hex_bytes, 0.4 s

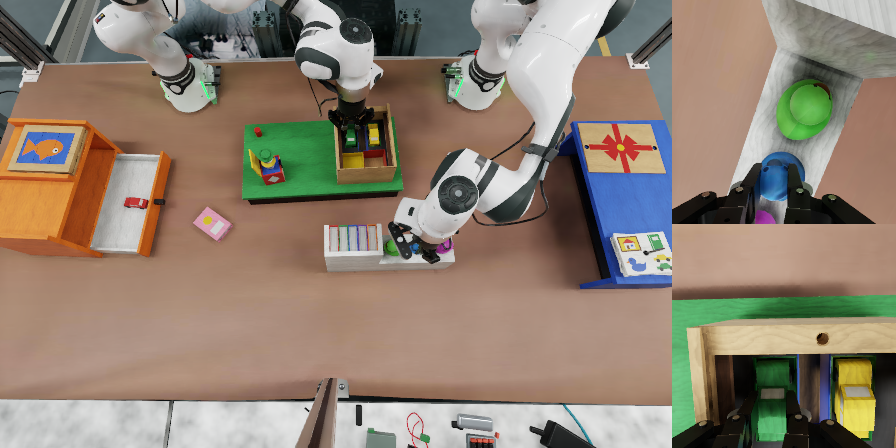R 32 895 607, 0 100 -1, 100 0 5, 26. L 212 902 237, 0 100 0, -36 0 93, 24. Camera 1049, -1 95 32, 100 1 0

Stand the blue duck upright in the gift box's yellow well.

8067F780F800800800F4B800800800800800800FFD
